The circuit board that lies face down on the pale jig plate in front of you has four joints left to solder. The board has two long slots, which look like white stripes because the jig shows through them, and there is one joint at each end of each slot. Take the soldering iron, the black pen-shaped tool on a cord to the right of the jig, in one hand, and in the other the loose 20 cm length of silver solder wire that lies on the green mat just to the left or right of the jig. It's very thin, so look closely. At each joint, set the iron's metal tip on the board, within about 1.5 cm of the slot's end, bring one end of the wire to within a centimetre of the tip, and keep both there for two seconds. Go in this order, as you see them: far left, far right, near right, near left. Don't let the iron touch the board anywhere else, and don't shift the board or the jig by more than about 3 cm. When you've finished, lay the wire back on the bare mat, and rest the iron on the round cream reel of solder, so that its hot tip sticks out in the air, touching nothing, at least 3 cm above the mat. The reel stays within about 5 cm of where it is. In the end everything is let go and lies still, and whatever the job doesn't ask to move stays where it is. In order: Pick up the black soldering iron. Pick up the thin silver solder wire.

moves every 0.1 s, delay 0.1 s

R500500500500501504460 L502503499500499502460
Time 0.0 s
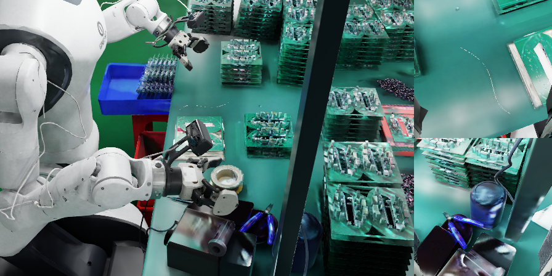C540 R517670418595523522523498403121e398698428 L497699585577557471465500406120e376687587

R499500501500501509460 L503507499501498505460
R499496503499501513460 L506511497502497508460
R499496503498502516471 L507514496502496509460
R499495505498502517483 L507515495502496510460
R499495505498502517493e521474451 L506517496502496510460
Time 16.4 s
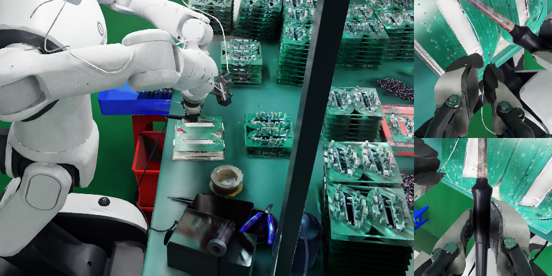C540 R486723541490591539526541412017e472620455 L488726553494583445466446423001e427657628

hold
R500502500 L496502501
R499504500 L492504502
R499505500 L489505503
R500504501 L491504502
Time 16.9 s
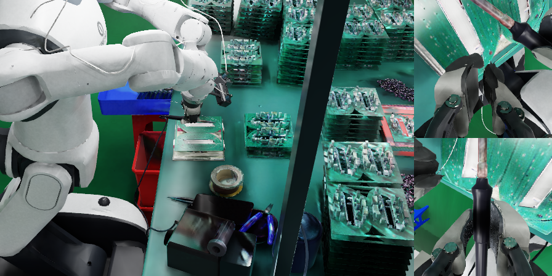C540 R485724541489591539526541412017e472620455 L486727553494583445466447423001e426656629

R501504501 L495504499
R501505500 L498504496
R501504499 L498503496
R501504499 L499503496
R501504499 L499503496
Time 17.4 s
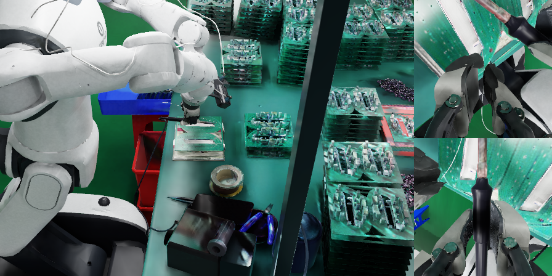C540 R485726541489591540526541413017e472622456 L484728553494583445466446423001e425656629

R501504499e501508497 L499502497
R502503499e501508497 L499502498
R502502500 L499502499
R502502499
R502501499
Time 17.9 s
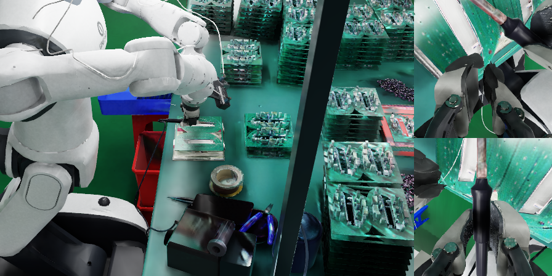C540 R485727541489591540526541413017e472624455 L484729552494583445466446423001e425656629

R502501499
R502501499
R502501499
R502500499
R502500499
hold
hold
hold
hold
R499500500
hold
hold
hold
hold
hold
hold
R500501500
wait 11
R500495498 L501494500
R500490497 L501489499
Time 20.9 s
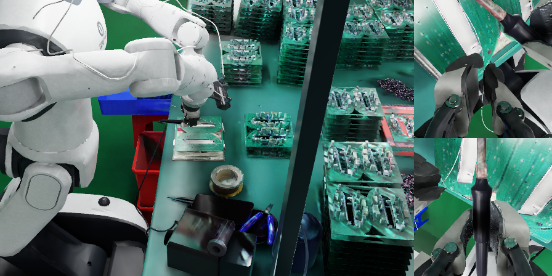C540 R485727541489591539526541412017e472624454 L484729552494583445467446423001e426657629

R500487488500499501490 L502487491
R499486481 L502488483
R501490471500500501490e500494471 L501492471
R501493468499500502490e500497469 L501496466
R500496479 L500497475
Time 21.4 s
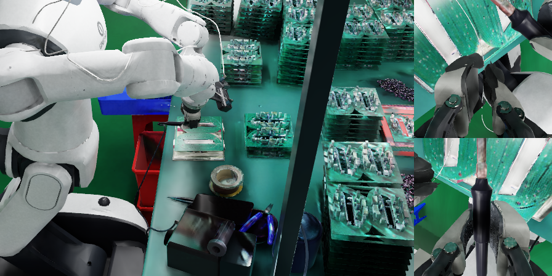C540 R486723531488592538527540412017e472620447 L484725544494584445467447422001e428658627

R499498484 L500499481
R498499483501499501490 L501501482
R500500482 L500501480
R500499490 L501500489
R499501494 L502502492
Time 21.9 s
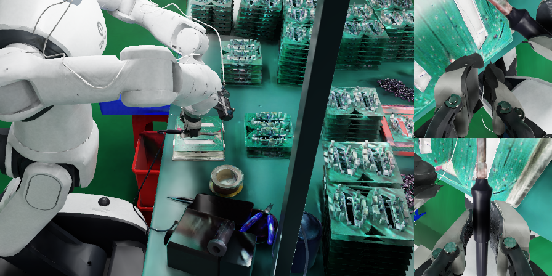C540 R486723522486591538526541412017e472619439 L484726534493583445467446423001e432663622

R499502494 L502504492
R499503493 L501504491
R499501497 L501502495
R499502499500499501490 L502502496
R499503500 L502503497
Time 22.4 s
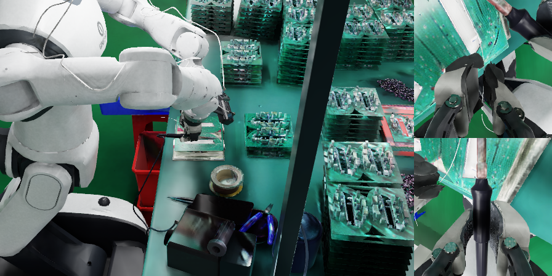C540 R486725520486591538526541412017e472619437 L484727531493583445467446423001e433665620

R500503500 L502503497
R499503501 L502503498
R500503501 L501503497
R500502501 L501502498
R500501501
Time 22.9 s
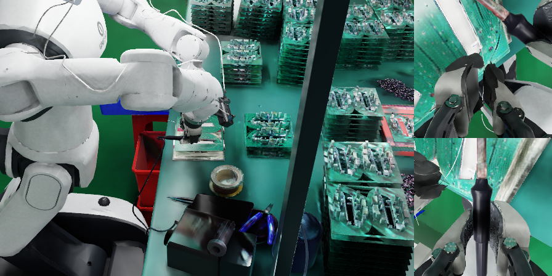C540 R486726519485591538526541412017e472621438 L484729530494583445467446423001e433666619

Le503496502
Le503496502
R500501501 L501499501
hold
hold
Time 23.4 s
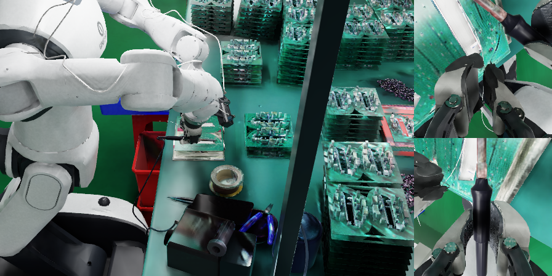C540 R485727519485591538526541413017e472621438 L484729530494583445466446423001e434665620

hold
hold
hold
hold
hold
hold
R500500500
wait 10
R499501500
hold
hold
hold
hold
hold
hold
hold
R498495500 L498495502
R496490500 L496490503
R485487500 L486489504
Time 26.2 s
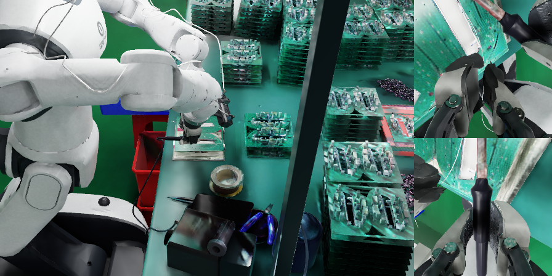C540 R485727519484591538526541412017e472620438 L484728530494583445467446423001e433664621

R476486501 L476490503
R466490501 L466495501
R465493501500499501490 L463498500
R472496500e499505489 L469499500
R477498501e499508490 L474501500
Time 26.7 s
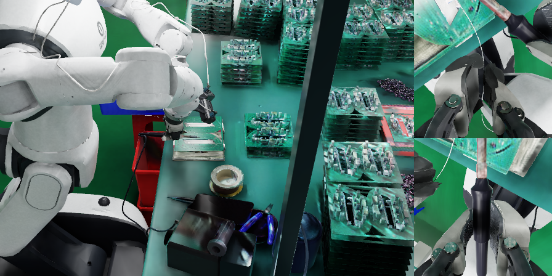C540 R471723519484592537526540412017e471617434 L471725531494583445466447422001e426660627

R478500502 L478502500
R477500502 L479503500
R486499501500500501490 L485503500
R490501501 L488505500
R492502501 L490506500
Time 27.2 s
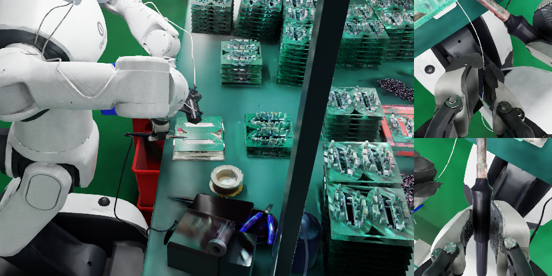C540 R462723519483591537526540412017e471620431 L461725531494583445466446423001e422658629

R491503500 L490505500e493504500
R494502500 L493503500e494504499
R497503500 L496503498
R498503500 L498505497
R499503500 L499504497
